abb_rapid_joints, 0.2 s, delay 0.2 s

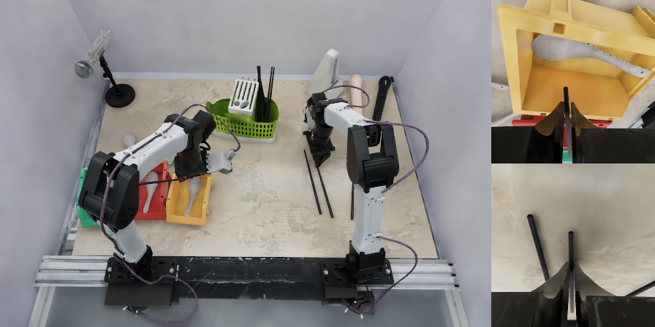R joints 10 125 90 -57 0 1, 365 -235 12, -2 -2 -100, 17 -99 1, 5. L joints -28 100 74 -66 -1 53, 264 201 93, -4 2 -100, -99 -14 4, 4. Camera -152 11 975, 47 0 -88, 1 -100 0
T_ROB_R: MoveAbsJ [9.5,124.9,90.5,-56.7,0.2,0.8], vmax, fine, tool0;
T_ROB_R: g_MoveTo 4.7;
T_ROB_L: MoveAbsJ [-27.8,100.5,73.8,-66.2,-0.6,53.4], vmax, fine, tool0;
T_ROB_L: g_MoveTo 4.3;

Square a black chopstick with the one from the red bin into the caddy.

T_ROB_R: MoveAbsJ [10.1,115.7,95.0,-65.5,-3.5,-1.6], vmax, fine, tool0;
T_ROB_R: g_MoveTo 0.0;
T_ROB_L: MoveAbsJ [-28.9,98.8,90.9,-81.4,4.7,49.4], vmax, fine, tool0;
T_ROB_L: g_MoveTo 0.0;
